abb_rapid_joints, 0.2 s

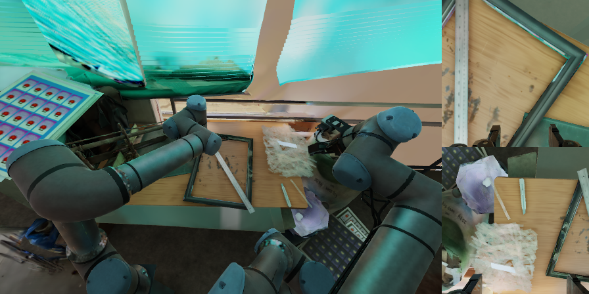R joints 45 -127 111 -94 -71 -42, 369 -385 419, 47 0 -88, -1 100 -1, 87. L joints 53 -76 94 -107 -90 -64, 537 84 194, 0 0 -100, -45 89 1, 55. Camera -79 -6 959, 65 -1 -76, 1 -100 2
T_ROB_R: MoveAbsJ [45.1,-127.1,110.6,-93.6,-70.8,-41.8], vmax, fine, tool0;
T_ROB_R: g_MoveTo 87.4;
T_ROB_L: MoveAbsJ [52.5,-76.0,93.7,-107.2,-90.4,-63.5], vmax, fine, tool0;
T_ROB_L: g_MoveTo 54.7;

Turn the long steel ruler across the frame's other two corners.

Stop;
